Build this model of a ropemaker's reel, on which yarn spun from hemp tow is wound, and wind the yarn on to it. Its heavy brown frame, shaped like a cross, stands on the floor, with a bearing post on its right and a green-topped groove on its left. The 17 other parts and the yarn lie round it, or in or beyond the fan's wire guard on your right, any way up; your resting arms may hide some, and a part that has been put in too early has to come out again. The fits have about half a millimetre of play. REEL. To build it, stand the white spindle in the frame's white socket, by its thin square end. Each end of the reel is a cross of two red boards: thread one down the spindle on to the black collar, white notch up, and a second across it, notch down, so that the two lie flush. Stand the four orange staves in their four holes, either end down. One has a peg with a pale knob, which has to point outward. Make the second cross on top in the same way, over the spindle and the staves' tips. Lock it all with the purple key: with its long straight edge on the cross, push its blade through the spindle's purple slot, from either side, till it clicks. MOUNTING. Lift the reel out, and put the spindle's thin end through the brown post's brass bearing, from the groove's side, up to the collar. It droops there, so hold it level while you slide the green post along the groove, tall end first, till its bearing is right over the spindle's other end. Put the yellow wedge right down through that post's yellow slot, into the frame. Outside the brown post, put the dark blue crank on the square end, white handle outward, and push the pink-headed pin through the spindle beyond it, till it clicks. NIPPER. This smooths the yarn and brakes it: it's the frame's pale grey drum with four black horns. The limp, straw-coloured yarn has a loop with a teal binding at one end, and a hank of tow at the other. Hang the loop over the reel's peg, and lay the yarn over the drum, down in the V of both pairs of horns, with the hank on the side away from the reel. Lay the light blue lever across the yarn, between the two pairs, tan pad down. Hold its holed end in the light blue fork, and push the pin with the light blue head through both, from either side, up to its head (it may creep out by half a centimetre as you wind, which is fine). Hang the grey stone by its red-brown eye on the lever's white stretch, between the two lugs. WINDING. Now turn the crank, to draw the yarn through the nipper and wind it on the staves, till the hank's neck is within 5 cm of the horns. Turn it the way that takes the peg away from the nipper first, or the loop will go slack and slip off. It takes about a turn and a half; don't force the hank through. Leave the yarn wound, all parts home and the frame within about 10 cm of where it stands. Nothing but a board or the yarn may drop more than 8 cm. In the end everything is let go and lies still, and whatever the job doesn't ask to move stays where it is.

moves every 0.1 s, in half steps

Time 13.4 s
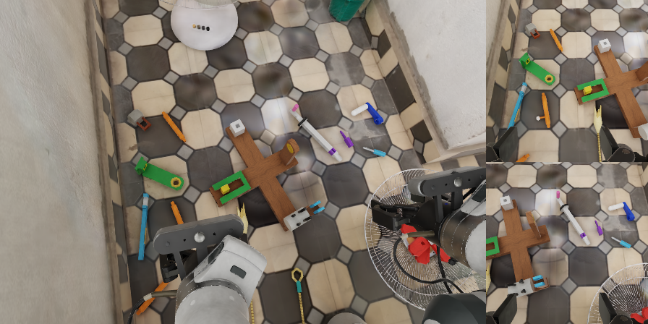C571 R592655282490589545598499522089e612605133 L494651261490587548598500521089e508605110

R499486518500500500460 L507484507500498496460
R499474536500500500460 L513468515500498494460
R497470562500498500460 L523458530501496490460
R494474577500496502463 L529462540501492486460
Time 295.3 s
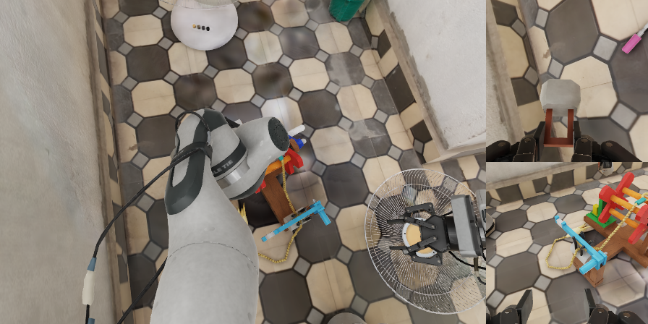C571 R604683264425566500509510599060e589577186 L476703310441580505579559488033e495585208

L549486436470518502490
L549488436470518500490
L547488436472516500490
L549490436470516500490
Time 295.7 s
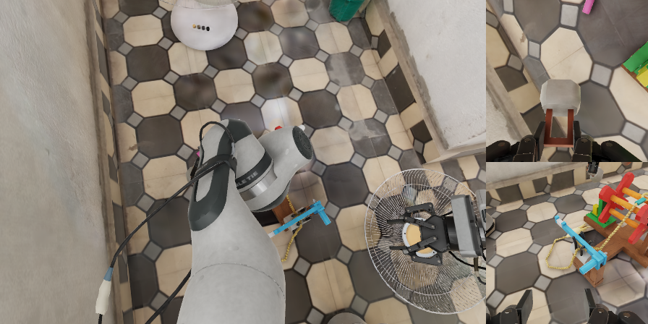C571 R604683264425566500509510599060e589577186 L487701297440580495576554464033e498583203

L549492438470518500490
L549494438470518500490
L547496436472516498490
L547496436470516498490
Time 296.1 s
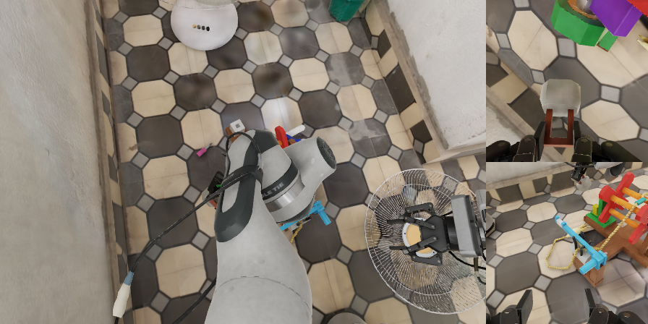C571 R604683264425566500509510599060e589577186 L498701284440578485570543443033e501582201

L549498438470516496490
L549500438470516496490
L549506438472516496490
L547508438472516496490
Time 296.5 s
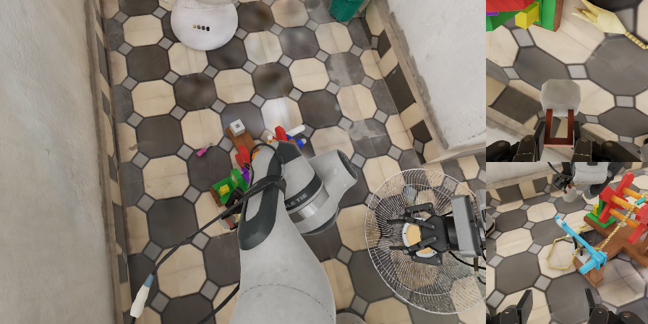C571 R604683264425566500509510599060e589577186 L508702271439576476562526426033e503582201

L547512440469516494490
L545514442469514494490
L546522446469514494490
L548528450471514494490
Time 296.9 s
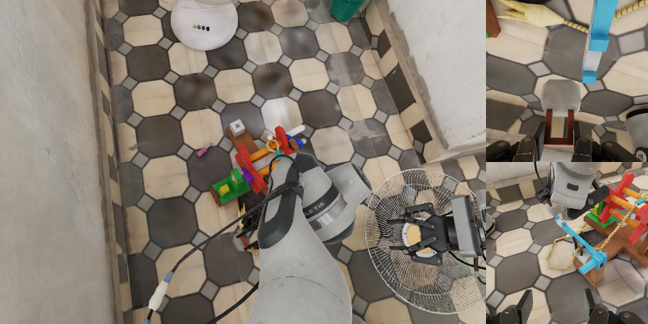C571 R604683264425566500509510599060e589577186 L518707259440572467553506416033e506584204

L544536476482508497490
L540542503492504501490
L527534516
L517524513
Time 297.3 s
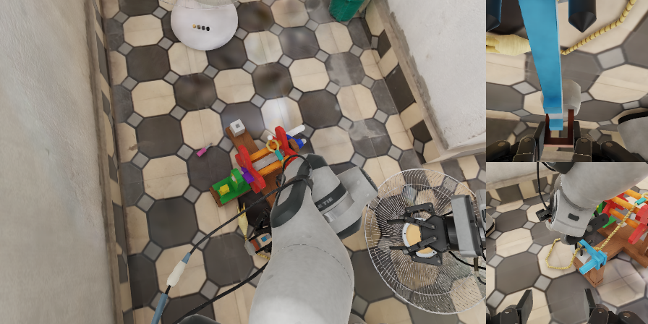C571 R604683264425566500509510599060e589577186 L526716258439571464551499414033e508589213

L506504505
L500496504
L498496500
L496496500
L498496498
L498496498
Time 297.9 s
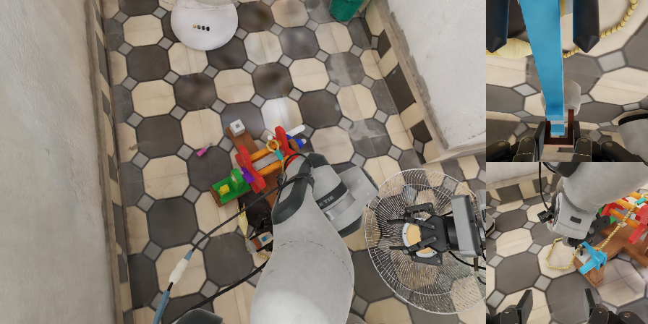C571 R604683264425566500509510599060e589577186 L527716259439571464551500414033e509590214

hold
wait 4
L504498504502500498490
L509496507504502498490
L510498505
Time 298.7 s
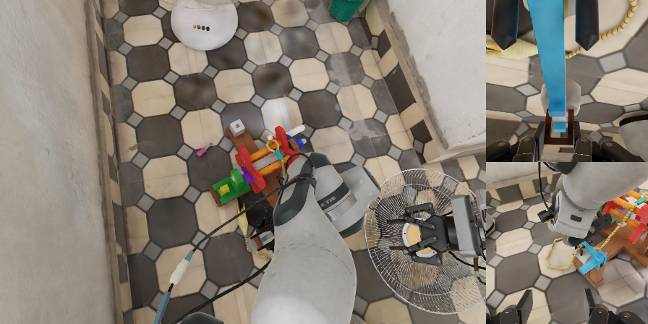C571 R604683264425566500509510599060e589577186 L527715260439572466550501413033e509590213

L510500503502502498490
L510500505502502498490
L506500505
hold
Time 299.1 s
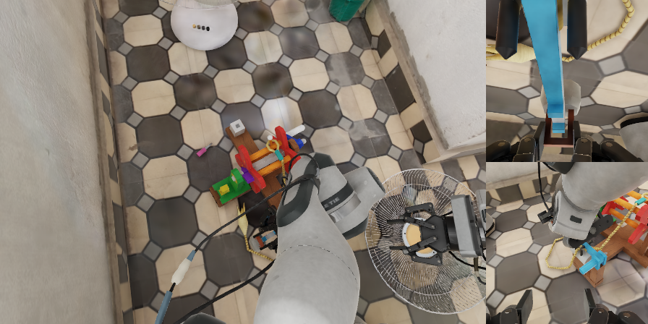C571 R604683264425566500509510599060e589577186 L529715260439572467549502413033e509590213

L504500504
L510500505
L513502507
L513502507
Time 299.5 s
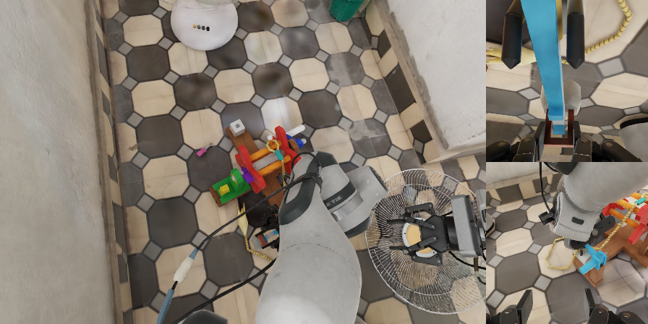C571 R604683264425566500509510599060e589577186 L530715261440573467549501413033e510590214

L513502507
L511500507
L513500507
L513500507
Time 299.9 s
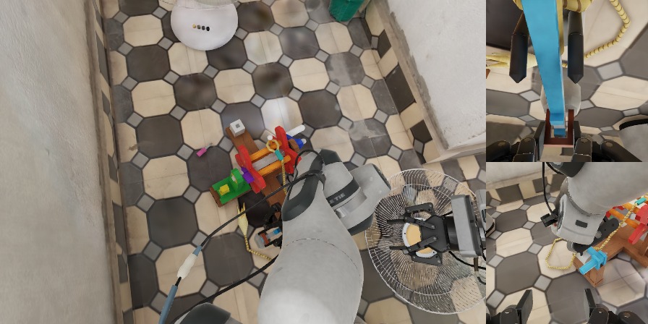C571 R604683264425566500509510599060e589577186 L533715263440573467549501413033e511591215

L511500507
L510500505
L511502507
L513502507
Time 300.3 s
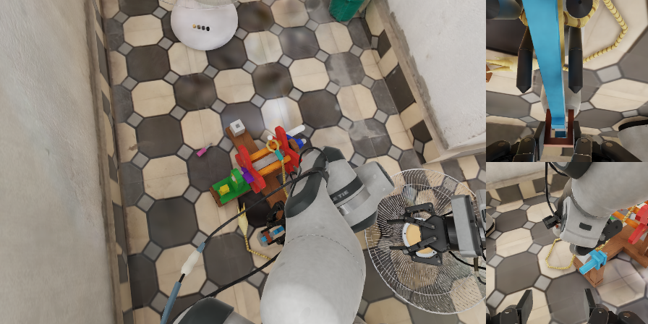C571 R604683264425566500509510599060e589577186 L535715264440573467549501413033e511592217

L513502507
L506500504
hold
hold
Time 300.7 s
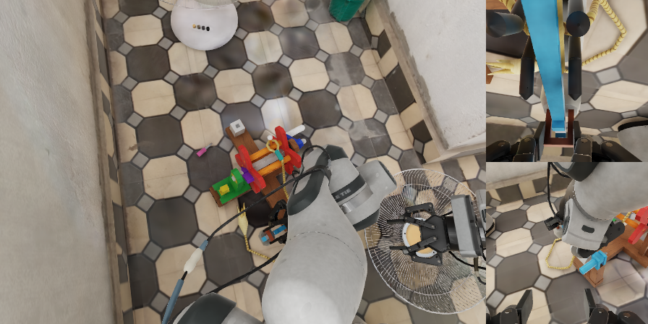C571 R604683264425566500509510599060e589577186 L536715264439572467549501413033e512593218

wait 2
L502508502
L502516502
L502518502
L500516500
L500506502
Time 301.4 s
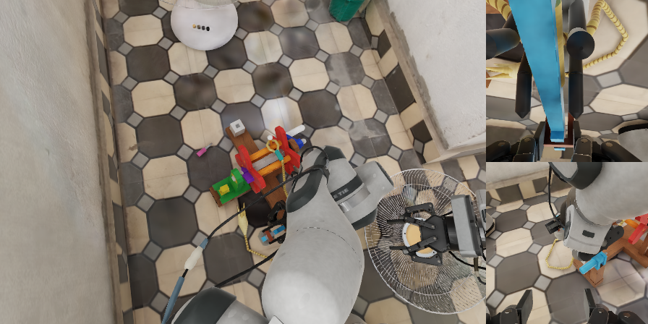C571 R604683264425566500509510599060e589577186 L536717264439572467549501413033e512594219

L502504500
L502504500
L500504500
L500504500
L500504500
L500504500
L500504500
L502504500500500500514
L502504502500500500510
L502504502500500500510
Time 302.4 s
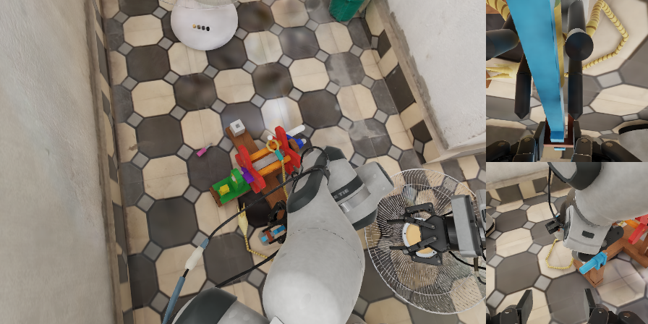C571 R604683264425566500509510599060e589577186 L536718264439572467549502413037e512594219

L502502502500500500510
R495506514490506501484 L513484507
R490510531480512502484 L525466514
R486520551470518502487 L532446520502500498492
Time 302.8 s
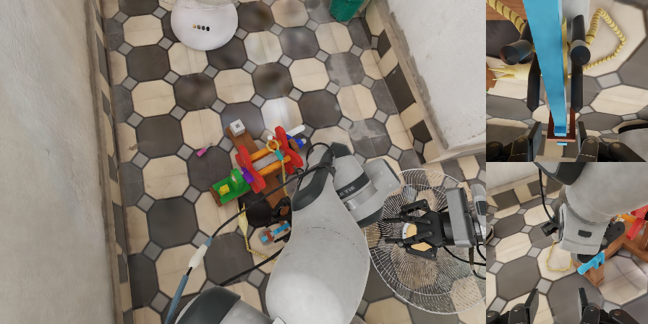C571 R603685268424565499515520597046e591576189 L539714267439573468549503413042e513594219

R485522559464522503500 L530440522502498496492
R483522562462524501500 L502434526505498492494
R481520562462524501500 L478434530509498487500
R483520562462522501500 L459444533511496483500
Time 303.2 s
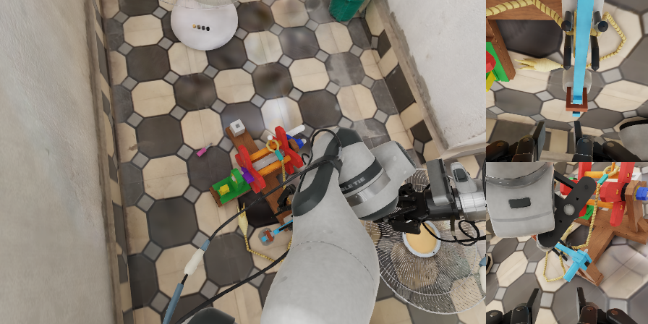C571 R598689280423564494532546583044e599577201 L539701273445579472550504414035e510590213

R485522561462522501500 L457452536511496483500
R485522563462522499500 L455464540511498485500
R481520562462522499500 L455468544511498485500
R481520560462522499500 L452474546511498483500
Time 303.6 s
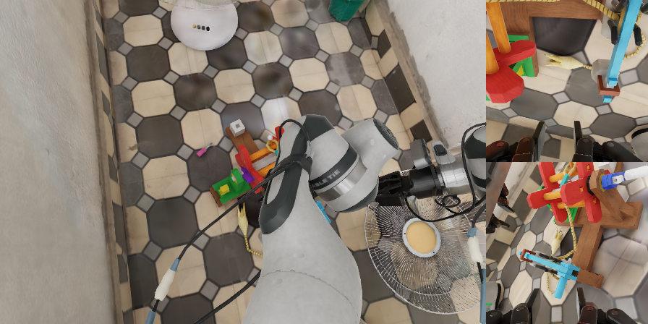C571 R594694292422562490544566560044e606579213 L529692283455586478553506415035e505584205

R483520562462522499500 L448480550511498483500
R485522561462522497500 L448490550511498485500
R483520562462522497500 L450494548511496485500
R483522562462522497500 L450500550511496483500
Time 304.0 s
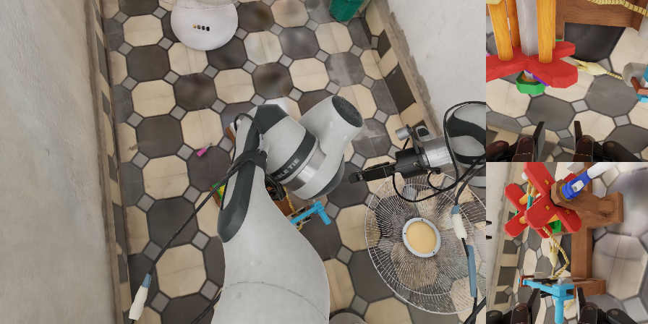C571 R590698305421560486554579530044e612584226 L518690295465593485556507417035e501582202

R483522562462520497500 L448502550511498483500
R483522564460520497500 L448508552509498483500
R483520562459520495500 L450512550509498483500
R485520559459520495500 L452520552511496483500
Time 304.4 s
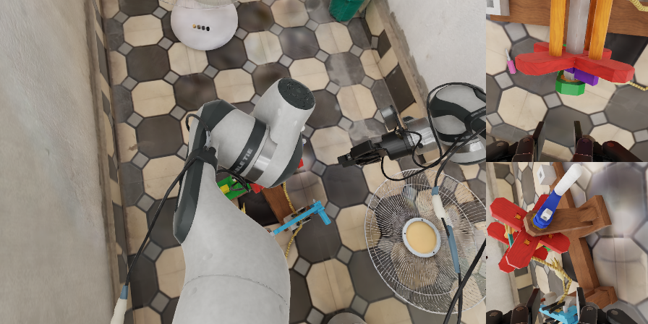C571 R586703317420557481558581497044e616592238 L507692306477597491559507419035e497583203

R485520557459520495500 L452524552511496483500
R485522559461518495500 L456532550509498483500
R485522561461518493500 L456534550509498483500
R485520559459518493500 L458540550511496483500
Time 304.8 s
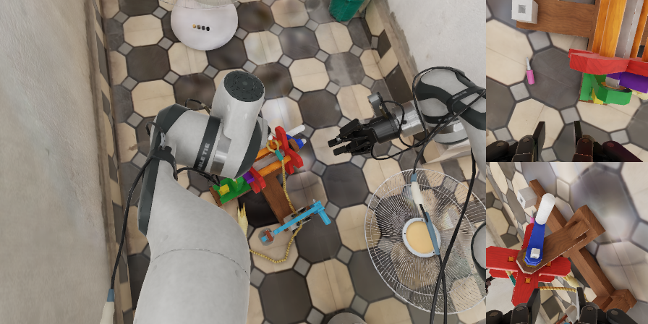C571 R582707330419554477559573465044e617602249 L497698317488599498562506421035e492585208

R485520559459518493500 L460542545511496483500
R487522559459518493500 L463550541511498483500
R487522559459518491500 L465554541511498483500
R485520561459516491500 L469558539511496483500
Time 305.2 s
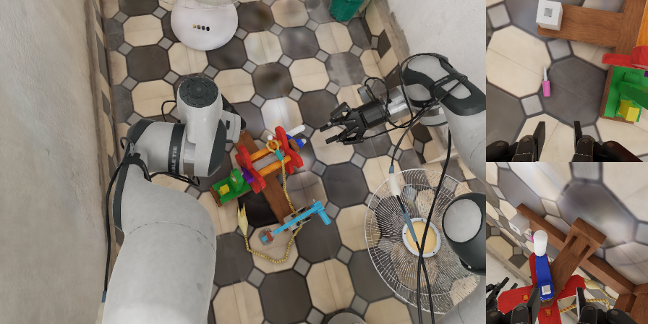C571 R578712342419552473556554437044e617615260 L488709325500600506564505424035e486589214

R485520561461516491500 L471560534509496483500
R485522559461516493500 L476562530509498483500
R486520555463516493500 L478564530511498481500
R491514543473510494500 L484566523511498481500
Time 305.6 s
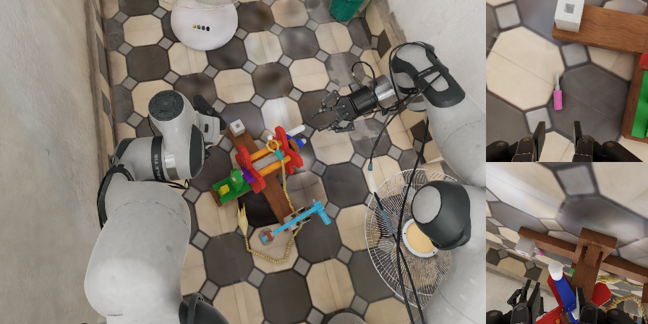C571 R574716353418549469549532419044e616630268 L483723331512598513567502426035e480596222

R496510530482506495500 L487566519509498483500
R501502512492504497500 L495548514507498487500
R504502504 L499530512505498492500
R502500498 L500508506
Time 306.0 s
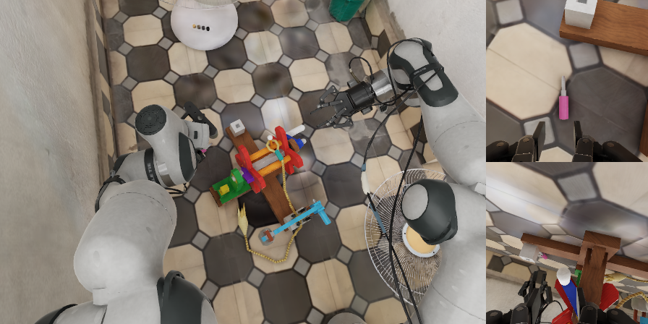C571 R574717356418549468548526416044e616636270 L481733334519597517568500427035e474601226

hold
R502504498 L502496502
R504504498
R502502500
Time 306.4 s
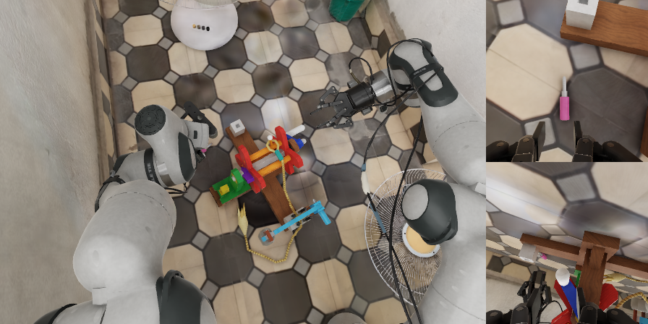C571 R574717355419549468548526416044e616636270 L481732334519597518568500427035e474601226

hold
hold
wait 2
R483512491 L506520504
R466524483 L513542507500498500500
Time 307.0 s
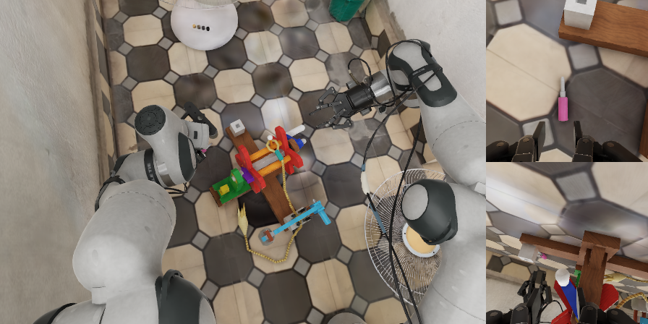C571 R572719355418548468548526416044e615635270 L482734334520597517568499427035e474602227

R450534476 L517562513502496500500
R448534474 L515568517
R460524479 L509550513
R471518486 L505534512
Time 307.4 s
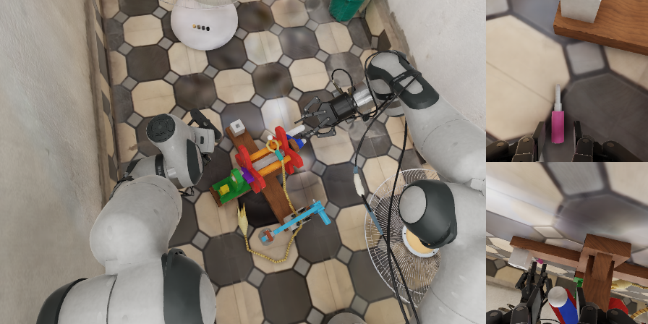C571 R563725350419549468548526416044e612631270 L485746336520596518569499428035e474609233

R490506495 L500514506
L498506504
R502498500500500500460 L498502502500498502465
R500498498498500500460 L498502502500498502465
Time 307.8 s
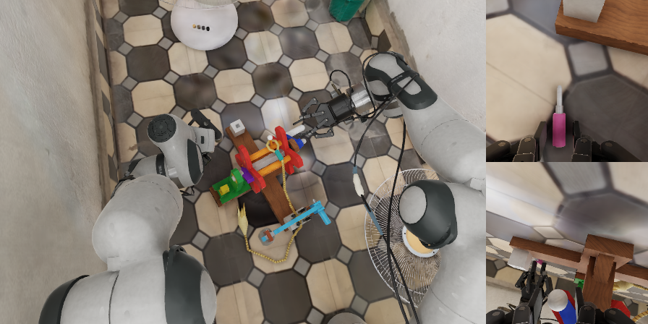C571 R562725350419548468548526416036e611631269 L485747336520596518570499428028e474610234

R498500498498500500460 L500504502500500502467
R500502500500500500469 L498502502500500502476
R494502498500500500478 L498502502500498500486
R490502495500500500480 L500502500500498500486
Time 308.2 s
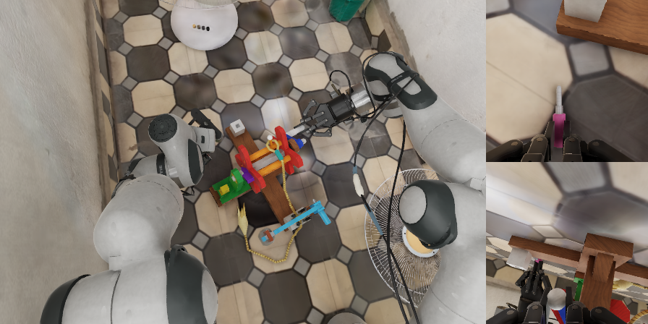C571 R562725349419548468548526416020e611631269 L485747337519596518570500428013e474610234

R490500495500500500480 L500502500500500500486
R492500497500500500480
R492500497
R492500497
R492500497
R492500497
R492500497
R492498497
R492498497 L500480500
R492498497 L500458500
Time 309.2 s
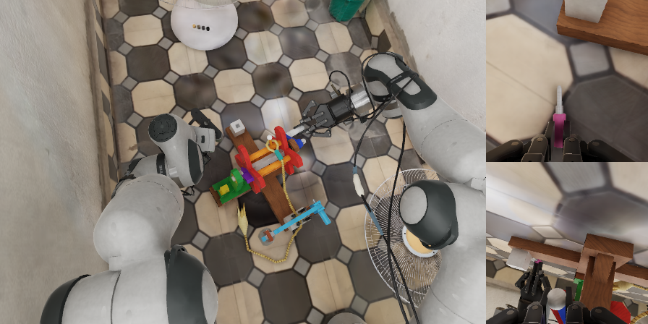C571 R561726349419549468548526416020e611630269 L485746337519596519570500428013e474609233

R492498497 L502428498496494498490
R492498497 L504414494492488497490
R492498497 L506414496490486497490
R492498497 L508418497488482497490
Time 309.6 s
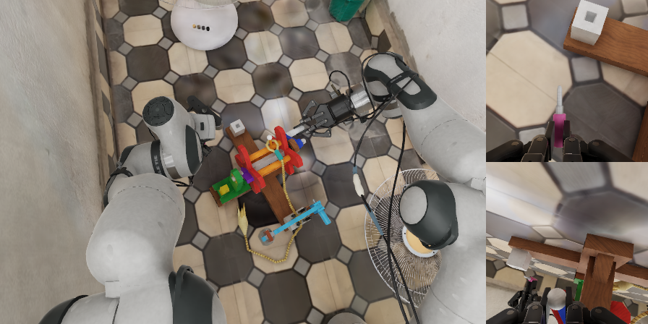C571 R561726349419549468548526416020e611630269 L485730337519597515576495435013e477601227

R492500497 L512420497488482497490
R492500497 L514416497488482497490
R492498497 L516418495488482497490
R492498497 L518418495486482497490
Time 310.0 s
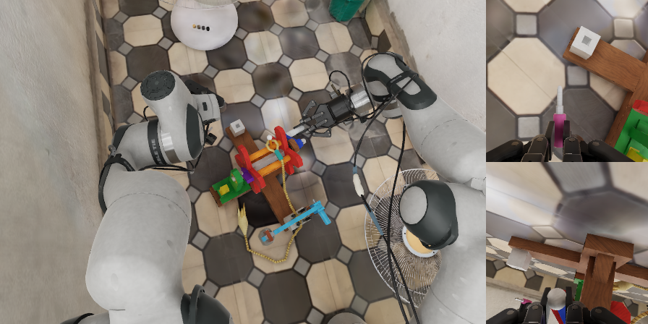C571 R561726349419549468548526416020e611630269 L488713336519598509584488447013e481596223

R492498497 L524420494486482497490
R492498497 L526420494488482497490
R492498497 L532422493488482497490
R492498497 L535424491488482499490
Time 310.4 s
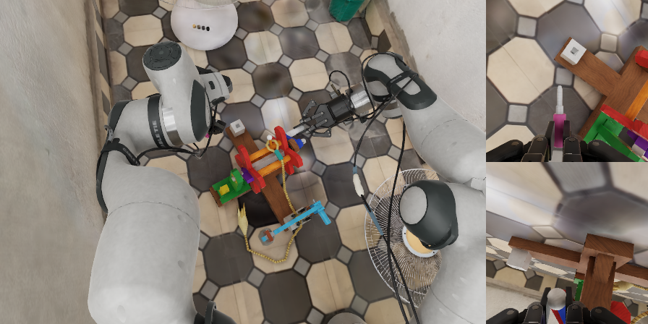C571 R561726349419549468548526416020e611630269 L494697335520598503590482460013e484593220

R492498497 L542428493486482499490
R492500497 L544430492486482499490
R492498497 L545434490486482501490
R492498497 L549434490488482501490
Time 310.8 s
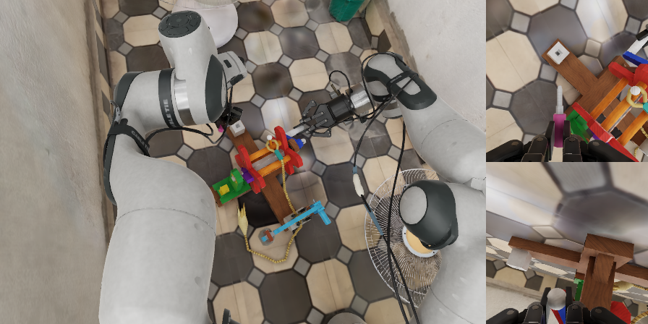C571 R561726349419549468548526416020e611630269 L504684334520598496594479474013e488592219

R494498496 L557440489488482501490
R494498496 L559444489488482501490
R492498497 L563452489486482501490
R494498496 L569456488486482501490
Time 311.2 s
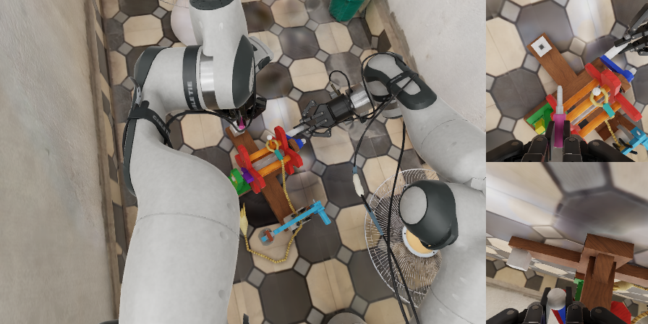C571 R561726349419549468548526416020e611630269 L517674332520597490597479490013e492593220

R494500496 L571464490488482501490
R494500496 L573470490488482501490
R494498496 L575478488486482501490
R494498496 L577484488486482501490
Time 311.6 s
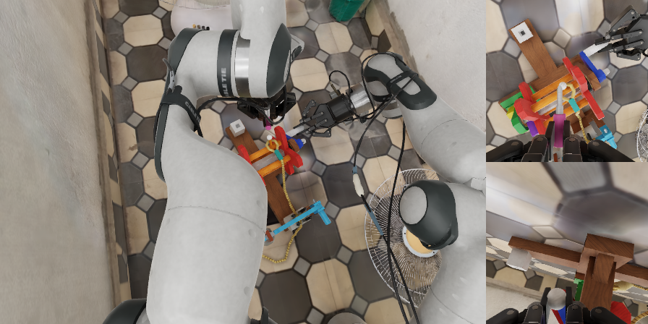C571 R561726349419549468548526416020e611630269 L532669330521596483598480505013e496596224

R494498496 L577494488488482503490
R494498496 L577500488488482503490
R494498496 L577510488486482503490
R494498496 L575516490486482503490
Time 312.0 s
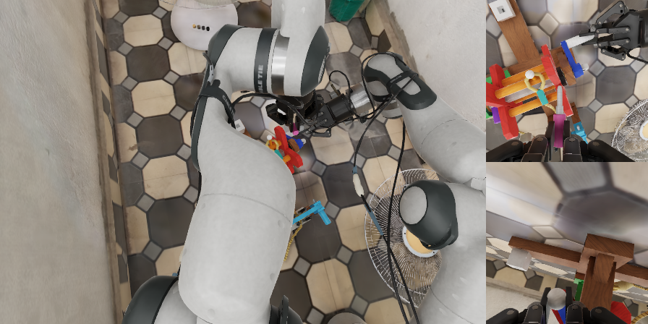C571 R561726349419549468548526416020e611630269 L549672327521595477597484520013e502600228

R494498496 L569528490488482503490
R494498496 L565532489488482503490
R494498496 L555544490488482503490
R494498496 L552552494488482503490
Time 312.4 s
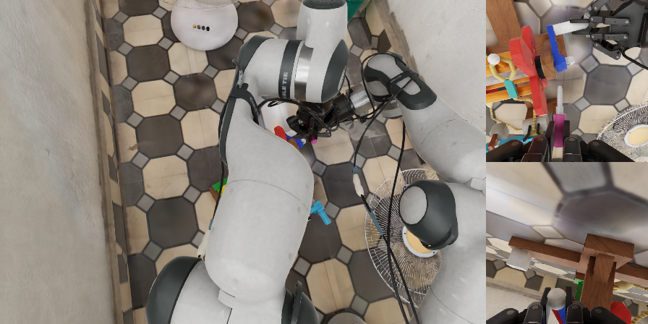C571 R561726349419549468548526416020e611630269 L562681325521594471593489534013e506606233

R494498496 L542560497488482505490
R494498496 L536560497486482505490
R494498496 L524562498488484505490
R494498496 L516562499488484503490
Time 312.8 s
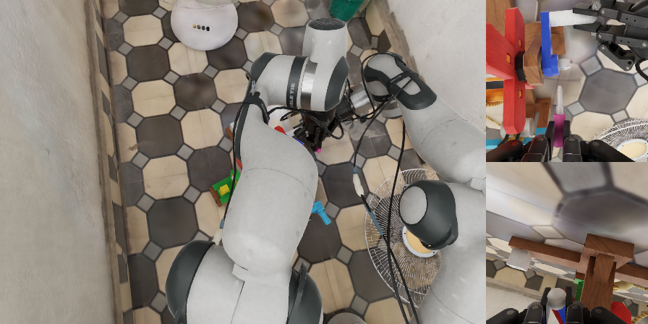C571 R561726349419549468548526416020e611630269 L568696324521591465589497546013e510614238

R494498496 L510544499492488503490
R494498496 L506528502494492502490
R494498496 L504504502
R494498496 L502494500
